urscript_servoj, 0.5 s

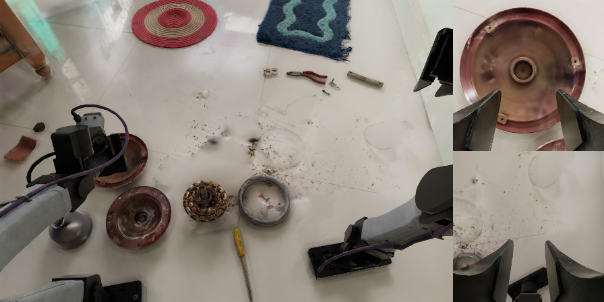R joints -33 87 111 -79 0 0, 265 -481 320, 47 -30 -83, -54 -84 -1, 38. L joints -8 75 35 2 -6 -4, 348 278 91, 79 -1 -61, -1 -100 -1, 67. Camera -58 17 704, 52 -9 -85, -17 -99 0
servoj([-0.5701, 1.5238, 1.9319, -1.3858, -0.0043, 0.0012]) # right
rq_move(143) # right
servoj([-0.1311, 1.3122, 0.6171, 0.0349, -0.0983, -0.0667]) # left
rq_move(60) # left

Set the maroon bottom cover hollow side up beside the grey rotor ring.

rq_move(141) # right
servoj([-0.0583, 1.3722, 0.5916, 0.1839, 0.0000, 0.0038]) # left
rq_move(59) # left
